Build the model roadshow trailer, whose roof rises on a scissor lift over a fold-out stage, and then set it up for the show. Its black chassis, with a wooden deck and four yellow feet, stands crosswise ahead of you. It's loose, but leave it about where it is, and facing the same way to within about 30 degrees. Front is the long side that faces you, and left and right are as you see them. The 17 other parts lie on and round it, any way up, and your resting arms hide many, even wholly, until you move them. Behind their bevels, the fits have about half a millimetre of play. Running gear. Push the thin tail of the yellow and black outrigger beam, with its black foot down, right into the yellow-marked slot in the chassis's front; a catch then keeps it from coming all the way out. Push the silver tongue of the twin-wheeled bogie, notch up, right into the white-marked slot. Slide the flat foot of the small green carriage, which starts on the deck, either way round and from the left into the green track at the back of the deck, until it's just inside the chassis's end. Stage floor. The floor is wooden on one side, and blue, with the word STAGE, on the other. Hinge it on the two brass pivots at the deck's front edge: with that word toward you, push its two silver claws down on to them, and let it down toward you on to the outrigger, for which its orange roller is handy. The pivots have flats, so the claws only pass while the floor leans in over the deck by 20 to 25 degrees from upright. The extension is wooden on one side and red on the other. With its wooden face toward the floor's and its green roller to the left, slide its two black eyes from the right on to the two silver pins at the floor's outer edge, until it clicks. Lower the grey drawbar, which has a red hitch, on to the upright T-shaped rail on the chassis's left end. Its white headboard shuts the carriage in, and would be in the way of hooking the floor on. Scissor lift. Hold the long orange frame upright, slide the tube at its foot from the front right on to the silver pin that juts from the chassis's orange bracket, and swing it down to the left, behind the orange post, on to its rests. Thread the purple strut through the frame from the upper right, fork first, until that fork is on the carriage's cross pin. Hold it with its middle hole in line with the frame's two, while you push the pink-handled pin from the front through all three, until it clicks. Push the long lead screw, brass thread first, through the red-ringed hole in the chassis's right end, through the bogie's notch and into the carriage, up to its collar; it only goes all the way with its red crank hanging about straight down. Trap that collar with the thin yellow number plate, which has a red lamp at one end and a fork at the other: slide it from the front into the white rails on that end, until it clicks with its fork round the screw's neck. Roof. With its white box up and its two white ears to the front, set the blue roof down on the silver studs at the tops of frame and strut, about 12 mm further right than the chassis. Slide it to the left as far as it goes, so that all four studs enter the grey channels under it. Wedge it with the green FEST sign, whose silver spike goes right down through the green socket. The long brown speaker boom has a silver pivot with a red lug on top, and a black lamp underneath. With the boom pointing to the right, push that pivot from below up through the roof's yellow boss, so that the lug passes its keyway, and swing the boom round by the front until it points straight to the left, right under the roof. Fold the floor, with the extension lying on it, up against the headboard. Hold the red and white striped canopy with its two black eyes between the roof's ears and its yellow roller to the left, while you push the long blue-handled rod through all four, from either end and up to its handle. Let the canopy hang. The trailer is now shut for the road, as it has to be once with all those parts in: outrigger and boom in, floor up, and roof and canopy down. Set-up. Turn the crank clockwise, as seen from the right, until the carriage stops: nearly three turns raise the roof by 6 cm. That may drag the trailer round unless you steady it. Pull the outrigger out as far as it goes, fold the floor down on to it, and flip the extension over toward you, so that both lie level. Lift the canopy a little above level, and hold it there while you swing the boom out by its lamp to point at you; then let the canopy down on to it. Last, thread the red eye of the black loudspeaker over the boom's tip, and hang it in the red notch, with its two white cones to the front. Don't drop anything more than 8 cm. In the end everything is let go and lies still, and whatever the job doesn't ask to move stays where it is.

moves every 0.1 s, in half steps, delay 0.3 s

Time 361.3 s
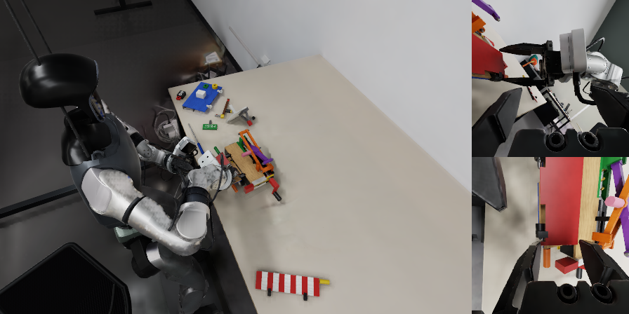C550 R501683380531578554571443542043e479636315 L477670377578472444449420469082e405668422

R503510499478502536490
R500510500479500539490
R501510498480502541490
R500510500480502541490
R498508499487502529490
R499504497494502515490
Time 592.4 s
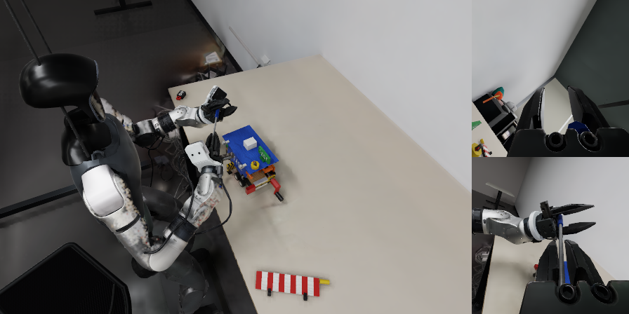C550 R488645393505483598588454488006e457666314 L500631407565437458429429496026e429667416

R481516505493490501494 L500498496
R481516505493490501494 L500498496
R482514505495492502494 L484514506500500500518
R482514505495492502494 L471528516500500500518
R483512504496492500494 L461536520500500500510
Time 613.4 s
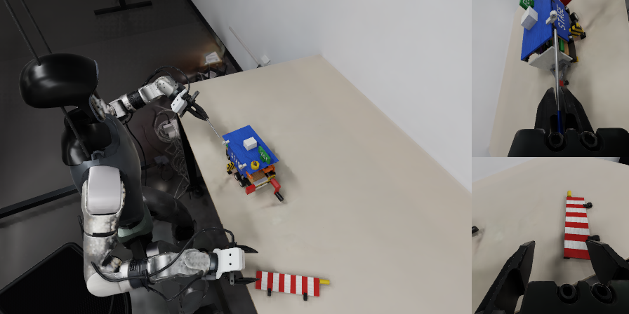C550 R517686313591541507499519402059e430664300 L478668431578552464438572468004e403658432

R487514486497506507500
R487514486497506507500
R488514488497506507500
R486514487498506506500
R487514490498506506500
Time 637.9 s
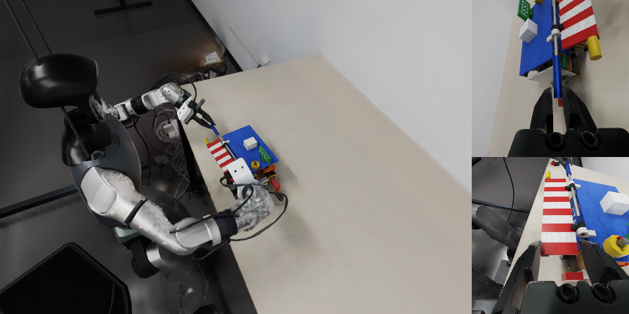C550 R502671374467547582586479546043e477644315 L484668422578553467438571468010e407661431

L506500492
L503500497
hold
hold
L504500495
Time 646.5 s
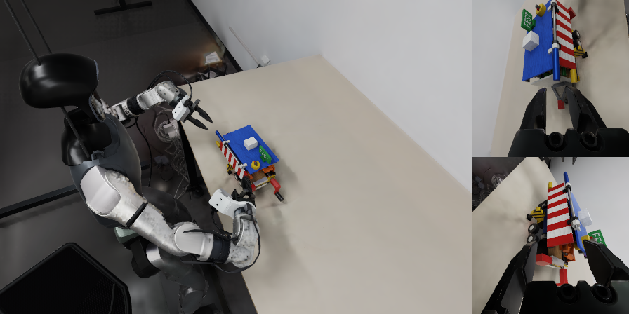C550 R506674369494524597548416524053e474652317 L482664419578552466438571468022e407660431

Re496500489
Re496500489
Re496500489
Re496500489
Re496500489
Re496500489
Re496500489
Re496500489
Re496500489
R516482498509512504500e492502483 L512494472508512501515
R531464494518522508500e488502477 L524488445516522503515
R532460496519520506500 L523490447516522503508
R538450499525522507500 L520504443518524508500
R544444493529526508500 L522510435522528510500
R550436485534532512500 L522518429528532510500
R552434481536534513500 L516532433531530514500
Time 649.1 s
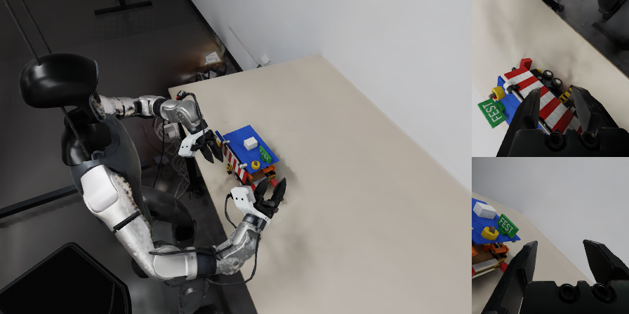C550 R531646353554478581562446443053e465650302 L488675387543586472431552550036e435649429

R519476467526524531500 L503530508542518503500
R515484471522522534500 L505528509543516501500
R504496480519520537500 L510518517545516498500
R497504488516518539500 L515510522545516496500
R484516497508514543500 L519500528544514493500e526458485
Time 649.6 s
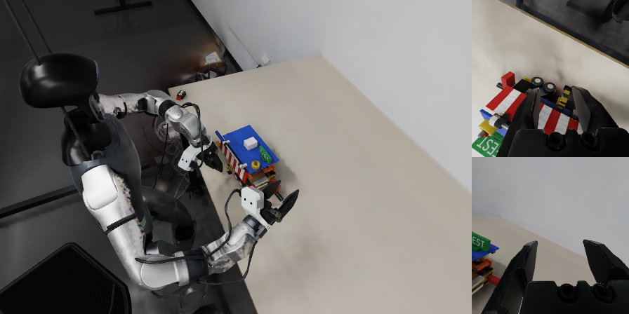C550 R536643345572480566560470426053e461647297 L488681387538592491438532572036e442644426

R473524506503510543500 L520496528545514491500e526452485
R461530514496506540500 L519496528543510490500
R458530517494504534500 L516498524536508492500
R464524517493500527500 L517492521530506491500
R470518513492500518500 L516490513518504493500e511470490
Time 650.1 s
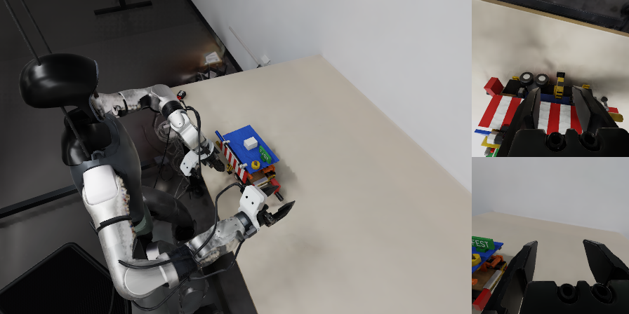C550 R531651344582507557557494418053e457639291 L490683392542589518450506586036e447637422

R474512509492498514500 L513490506509502495500e509470493
R477510508492498509500 L509494504
R482504505493498506500 L506498501
R487502505496500505500 L509492500
R489500504497500503500 L511490500
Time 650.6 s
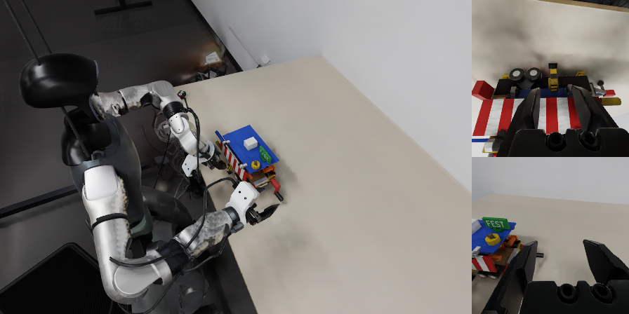C550 R524657347579523556558499419053e455634289 L491682394544586527453497588036e449633421

R489500504495500502500 L509492500e504476495
R490502502495498502500 L507494499e505474493
R490500502495498502500
R497496501 L496506500
R500492500
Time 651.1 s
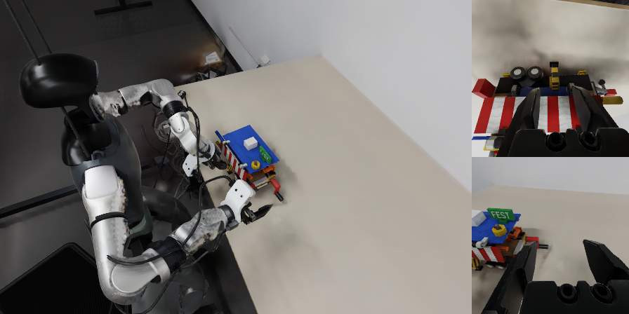C550 R521659347578529556558499419053e455632289 L493680394546585527452498588036e449631420

R503492499
R504490500
R504490500
R504490500
R504490500
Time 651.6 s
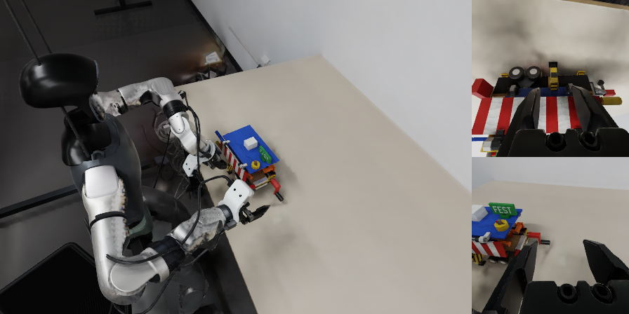C550 R520660348577531556559500419053e455631289 L492681394545585527452498588036e450630420

R503494499
hold
hold
hold
hold
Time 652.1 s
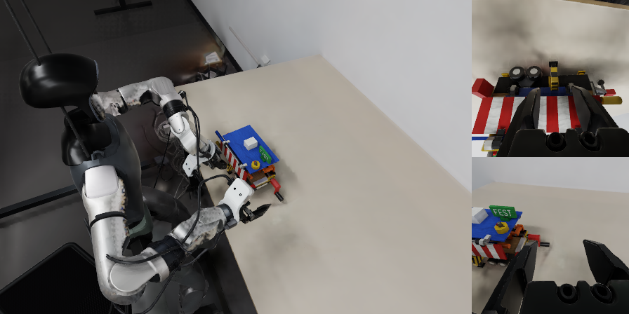C550 R521658348578529556559499419053e455631289 L492681394545585527452498588036e450630420

L506514501
L510526502
L511530505498498499500
L512526507
L512520507
L510518507
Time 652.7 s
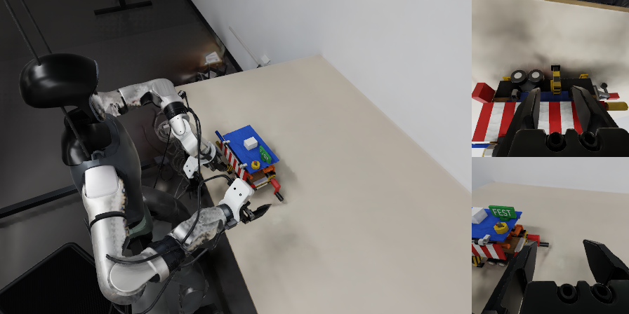C550 R521658347578529556559498419053e455631289 L493685394545586526452499588036e450631419

L507512505
L507512505
L507514505
L508516508
L507514505e503498493
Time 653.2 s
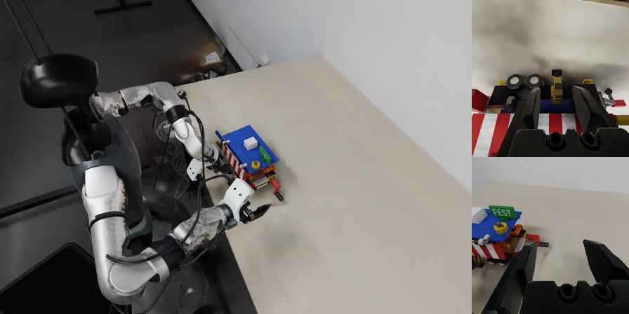C550 R521658347578529556559498419053e455631289 L495688395545586525452499588036e450633418

L504508506
L500506504
L498504504
hold
hold
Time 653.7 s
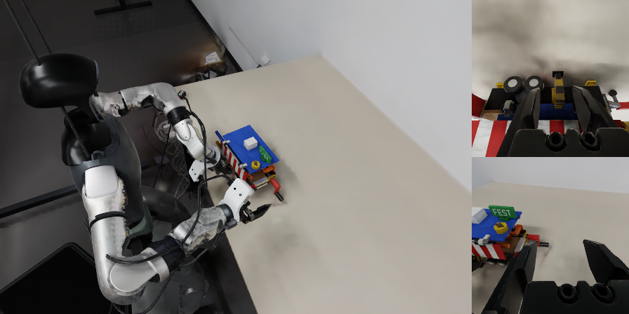C550 R521658347578529556559498419053e455631289 L496690395546585525453499588036e451633418

R521486487510514498472 L501500503502498501464
R542472473518528493472 L501500503502498501464
R561460461526536491483 L501500503500500500478
R564454458526538490500 L502500501500500500492
R563460455527538492500 L500500500500500500492
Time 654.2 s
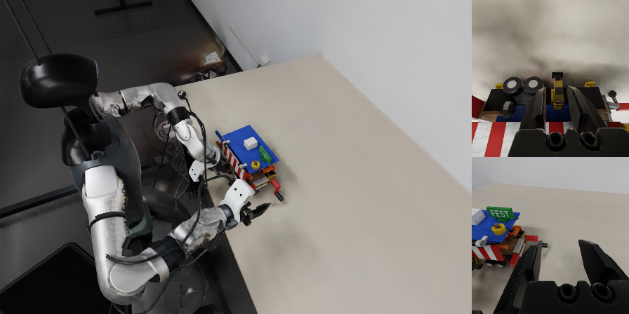C550 R524657346582526551553500415027e455633289 L496690395545585526452499588010e451633417

R558464456528538495500 L500500500500500500492
R552474455530538500500
R546480454530538502500
R541488455531536505500
R541490457533536505500
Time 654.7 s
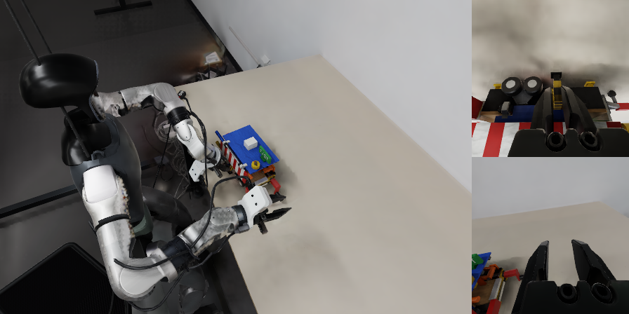C550 R537649336595513530528516405025e458639292 L496690395545585526452499588009e451633417

R536498461534534508500
R532506466535532511500
R527514473533530514500
R526518476535528515500
R522526485533526519500
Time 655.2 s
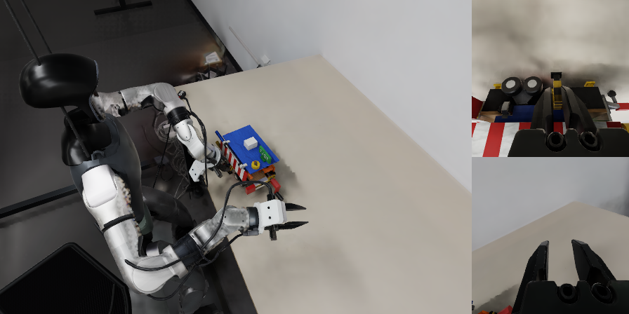C550 R545649327599514506500539408025e462644296 L496690395545585526452499588009e451633417

R517532492535524520500
R514536504534522523500e519532541
R510540511535518526500e518532545
R507544525532514527500
R505542528529514528500
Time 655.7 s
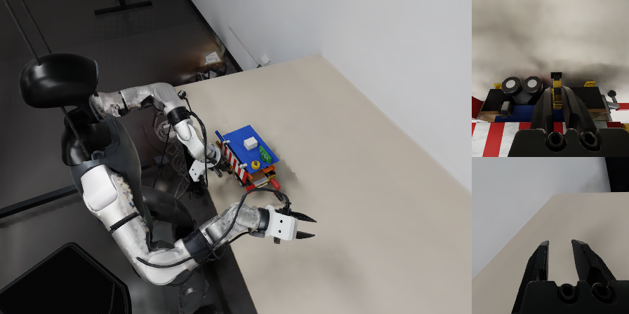C550 R549656323595529491475559423025e466649302 L496690395545585526452499588009e451633417

R500546546530510531500
R495548552531506533500
R488550567530502532500e515520557
R484548576529500534500e514520563
R488528558516496522500
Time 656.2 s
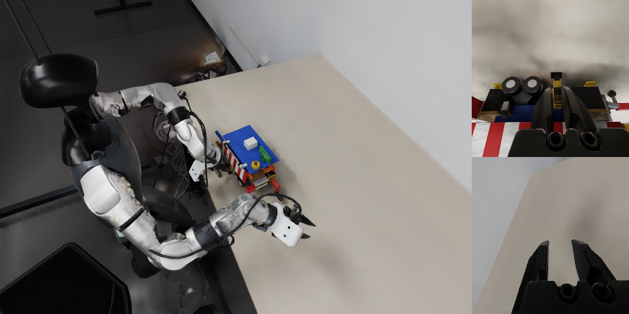C550 R549668329585552490452566443025e469654312 L496690395545585526452499588009e451633417

R489516552512496518500
R482520566515492522500
R482516571515492520500
R476514575515488522500e506506551
R471512581514486523500e504506556
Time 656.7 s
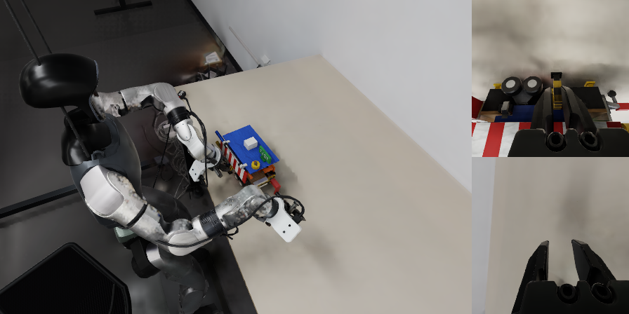C550 R546677340571571499437563455025e471657322 L496690395545585526452499588009e451633417

R472510579512486523500
R475504568509488519500
R473504573509486519500
R472502575511484516500
R476498566510486513500e500496541
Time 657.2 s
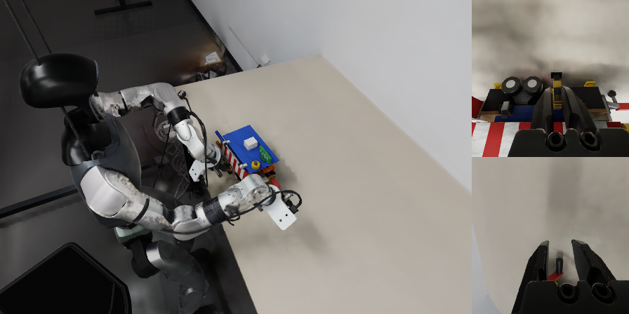C550 R540683352555583510427554459025e472658331 L496690395545585526452499588009e451633417

R486492548505488504500e498498534
R497494538500490500500
R505496528499492497500
R503498538501490498500
R502496536501490498500
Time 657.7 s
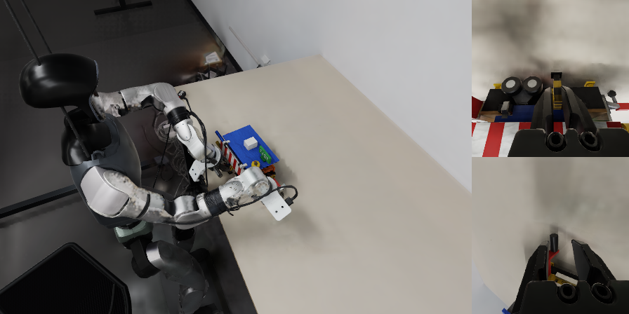C550 R535687361544588518422547459025e472658337 L496690395545585526452499588009e451633417

R502494536502490496500
R504492537502490496500
R503492538502490496500
R502492536502490496500
R503488529501490494500
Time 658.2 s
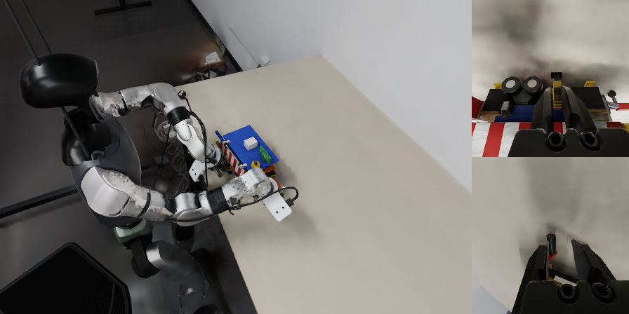C550 R535690364541589519421545459025e473657338 L496690395545585526452499588009e451633417

R504482526499490493500e501494518
R504478526499492493500e501494518
R506480522499492493500
R505480518499492493500
R506478520500492491500
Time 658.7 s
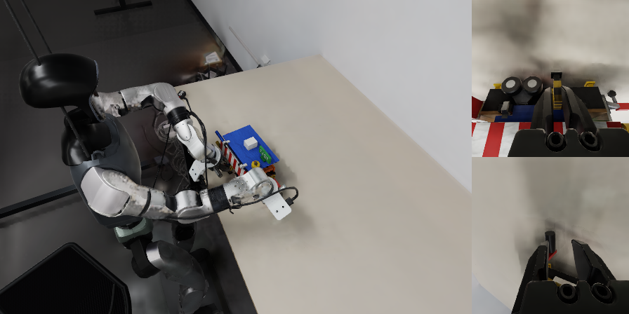C550 R535692366539590521420544459025e473656339 L496690395545585526452499588009e451633417

R504482517499494493500
R503486512501496494500
R501492507
R500498504
hold
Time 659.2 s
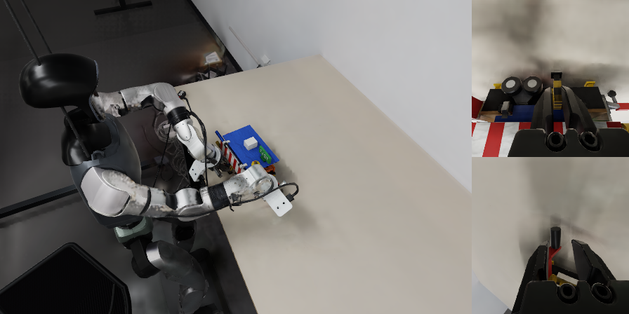C550 R535689367541589521423546456025e473656340 L496690395545585526452499588009e451633417

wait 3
R503510503
R507520503
R507524503497502501500
R507522499
R506514496
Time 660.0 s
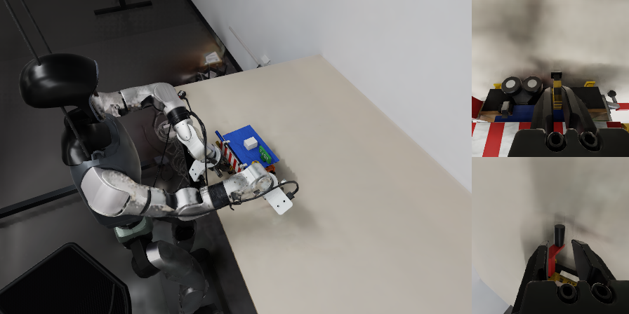C550 R536690369542588523424547456025e473655341 L496690395545585526452499588009e451633417

R507512499
R507514499
R506518501
R504516500
R502512501
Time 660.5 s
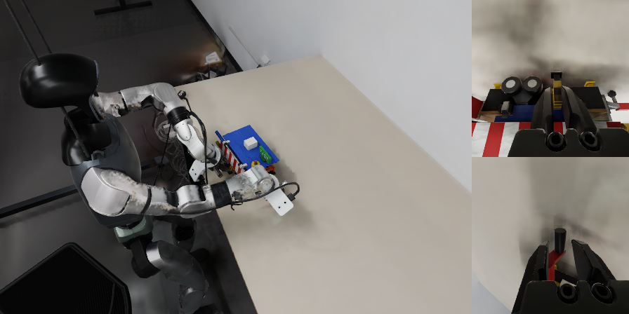C550 R538694369542588522423547457025e474654342 L496690395545585526452499588009e451633417

R500506500
hold
hold
hold
R500500500499498502474
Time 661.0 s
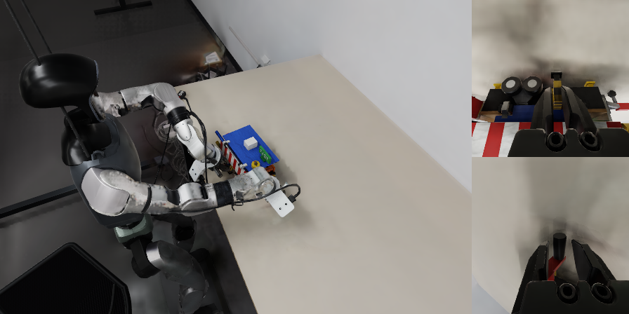C550 R538696369542588521423547457025e475652342 L496690395545585526452499588009e451633417

R500500500499498502474
R498500499499500502486
R500500500500500500486
R500500500500500500486
R490500493497500507490
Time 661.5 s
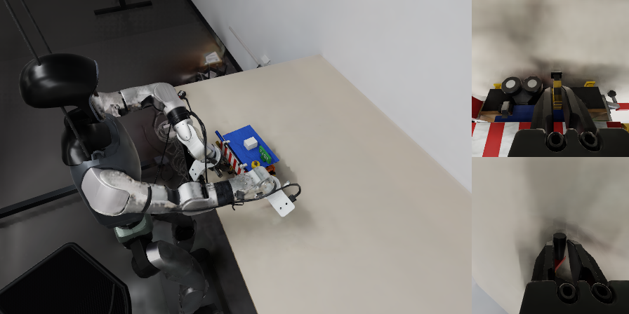C550 R538696369541589521423546456014e476652342 L496690395545585526452499588009e451633417

R481498489494500513490
R474490484492500514490
R474486484494500513490
R479480489497500507490
R482474490501500503490
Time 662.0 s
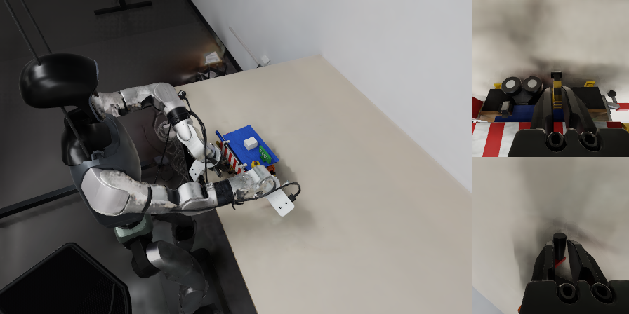C550 R535694368536592518421540454014e475653342 L496690395545585526452499588009e451633417

R488472493504500495490
R493468497507500490490
R500468500512500483490
R506468502513500480490
R512468507516500474490
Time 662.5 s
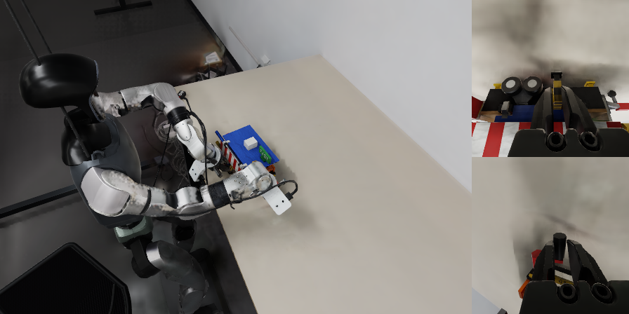C550 R533688366539590519422543455014e472657340 L496690395545585526452499588009e451633417

R518470510516500472490
R525474513520500469490
R531474518521500466490
R533482519521502466490
R533488519518502469490
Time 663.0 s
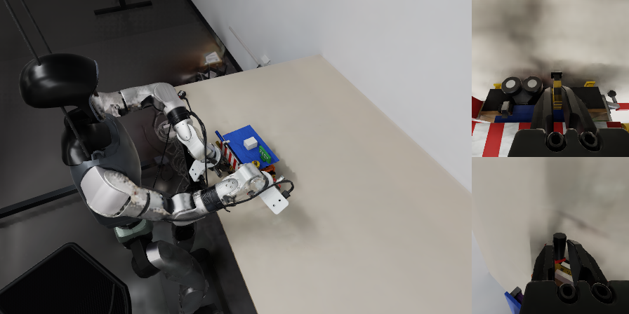C550 R536683368554579528432561460014e469661339 L496690395545585526452499588009e451633417

R533498519516502474490
R532506516514502478490
R529514515509502484490
R524522510506502492490
R518528508501500498490
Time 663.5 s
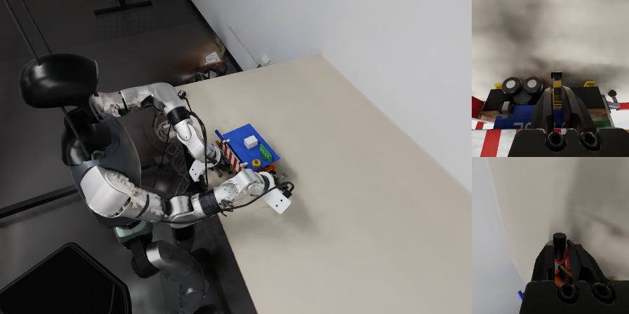C550 R542682372568564536445577468014e468662339 L496690395546585526452499588009e451633417

R514532504498500504490
R506536501493502510490
R501540498491502516490
R492542492486502522490
R487544490484502526490
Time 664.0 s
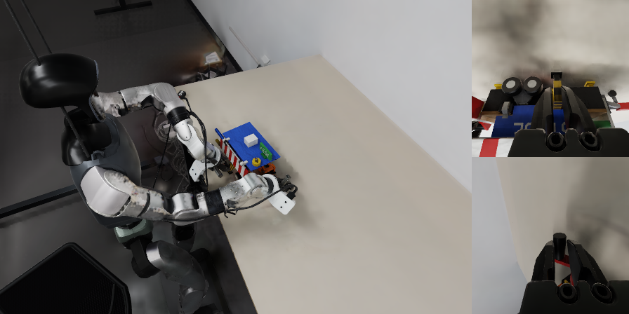C550 R546687374569562538447579469013e470659340 L496690395546585526452499588009e451633417

R479542484482502531490
R473544482481502533490
R473540482483502530490
R469540480485500529490
R466542479485500530490
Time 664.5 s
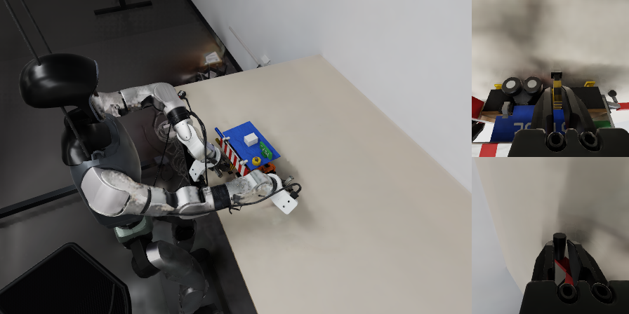C550 R545690374560574531436568463013e474654341 L496690395545585526452499588009e451633417

R462542477484500532490
R464542478485500530490
R462540477485500529490
R459536478485500530490
R461534479486500527490
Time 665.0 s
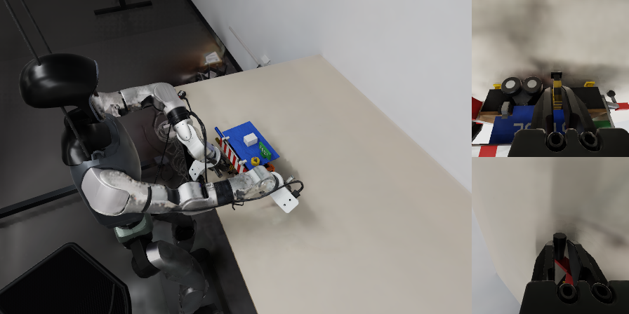C550 R544691372553580527430559460014e476652342 L495690396545585526452498588009e451633417

R466532483489498521490
R472530490493498517490 L505500498
R475528492494498515490 L505500498
R475528492494498515490 L505500498
R475528492494498515490 L505500498
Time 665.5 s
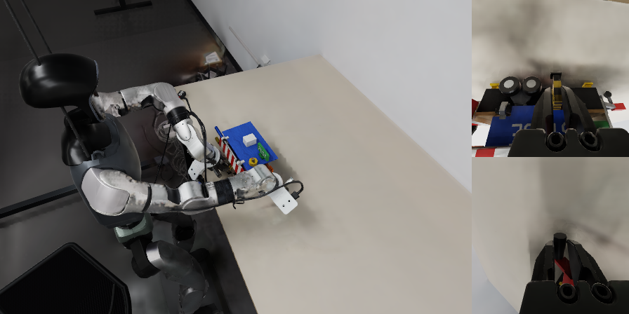C550 R542692370548584523426554459014e476652342 L495690396544586527452497588009e451633417

R475528492494498515490 L505500498
R475528492494498515490 L505500498
R475528492494498515490 L505500498
R475528492494498515490 L505500498
R475528492494498515490 L505500498
R475528492494496515490 L505500498
R475528492494498515490 L505500498
R475528492494498515490 L505500498
R478530490502498501490 L505500498
R480532491510498487490 L505500498
R478534490510498487490 L505500498
R488518493507498488490 L505500498
R475524487494500515490 L505500498
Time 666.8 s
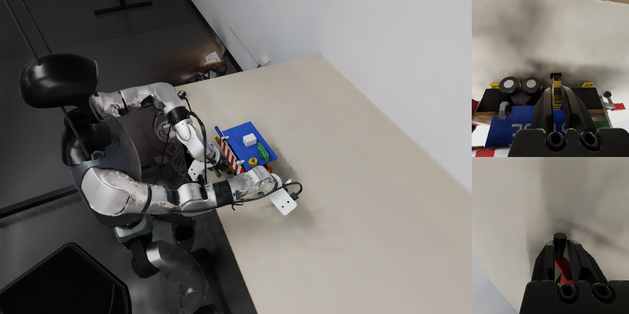C550 R540694370550583525428556459014e474654341 L495690396544586527452497588009e451633418

R463524480483500534490 L505500498
R456516476480500541490 L505500498
R456506476481500538490 L505500498
R460492481488500528490 L505500498
R468480484491500520490 L505500498
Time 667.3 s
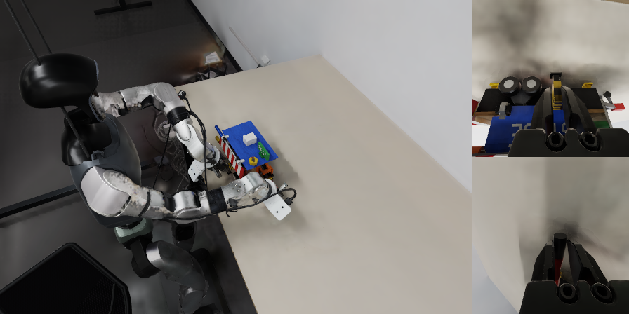C550 R536695367544587522424549457014e471658340 L495690396544586527452497588009e451633418

R479470489497500507490 L505500498
R483468493502500501490 L505500498
R493462497507500490490 L505500498
R497458501510498482490 L505500498
R508456506514498473490 L505500498
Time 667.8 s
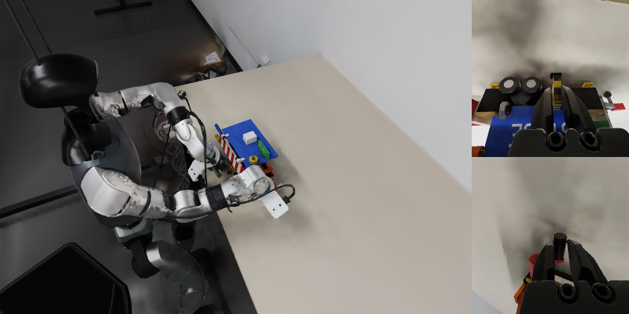C550 R530691365536592518420540455014e470659340 L495690396544586527452497588009e451633418

R513454510518498469490 L505500498
R522460514520498463490 L505500498
R531460518523500458490 L505500498
R539472521524500456490 L505500498
R544480524524500456490 L505500498
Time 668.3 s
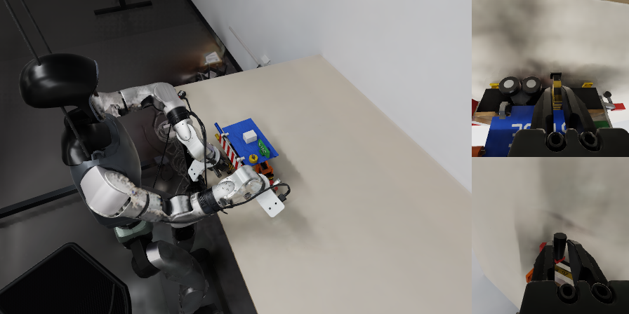C550 R532685365551582526429557459014e467663338 L495690396544586527452497588009e451633418

R535504520515500470490 L503500497
R530518515510500478490
R521532511504500491490
R513540506
R504536502
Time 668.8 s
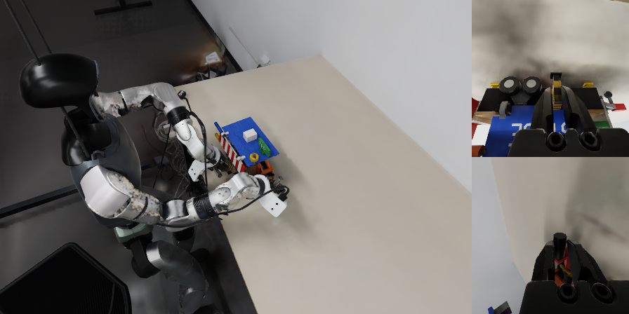C550 R540682369570562536446578469013e465665338 L495690396544586526452498587009e451633418

R498538499494500508490
R495540496493500510490
R493542495493500512490
R492540494493500512490
R490542493492500514490
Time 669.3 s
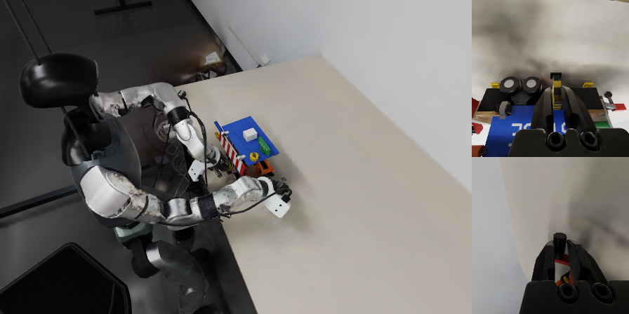C550 R543685371571559537449580470013e466663338 L495690396544586526452498587009e451633418

R486542492491500516490
R486542492490500518490
R486538492491500516490
R484536491492500514490
R484530491493500510490
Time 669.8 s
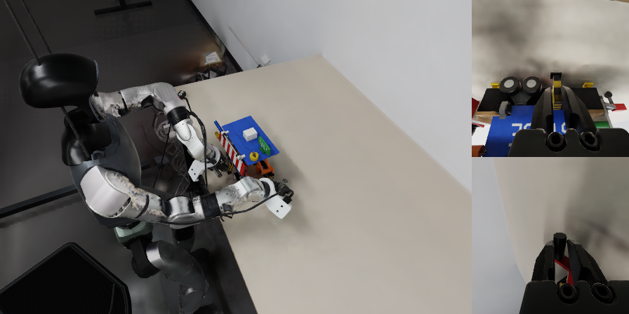C550 R543688371570562536446579469013e467662338 L495690396544586526452498587009e451633418

R484530491493500510490
R486530492493500510490
R486530492493500510490
R486528492493500510490
R486528492493500510490
R486526492493500510490
R486528492495500511490
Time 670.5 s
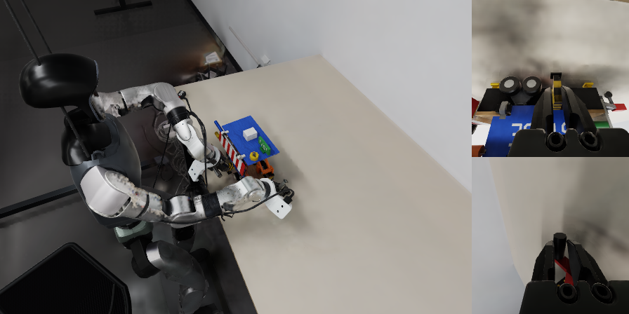C550 R543689371569563535445577468013e468662339 L495690396544586526452498587009e451633418

R486526492495500511490
R486526492496500509490
R486526492496500509490
R486526492494500508490
R486526492495500511490
R486528492495500511490
R481540489489500521490
R478552486485500530490
R467558481479500543490
R458560477476500551490
R454540476476498551490
R459516478479500543490 L503500499
R459504478482500536490 L503500499
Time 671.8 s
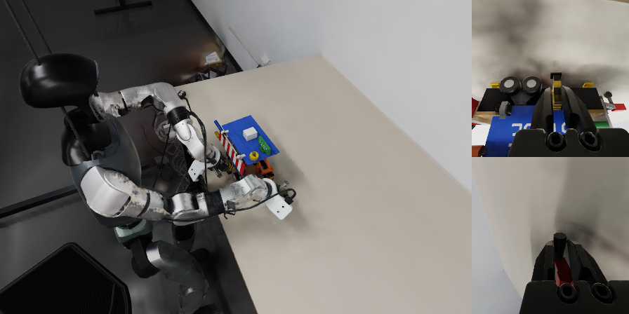C550 R539695369553580527430560460013e470659340 L495690396544586526452498588009e451633418

R463492480487500529490
R471480485492500518490
R477472488496500509490
R485466494503500499490 L503500499
R491462496506500492490 L503500499
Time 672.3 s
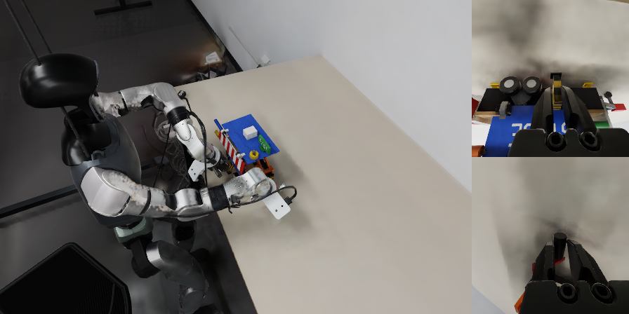C550 R533694366535592518420540455013e472657340 L495690396544586526452498588009e451633418

R499458502510500482490 L503500499
R505454504514500478490 L503500499
R515454511517500470490 L503500499
R520454513520498465490 L503500499
R530462517522498459490 L503500499
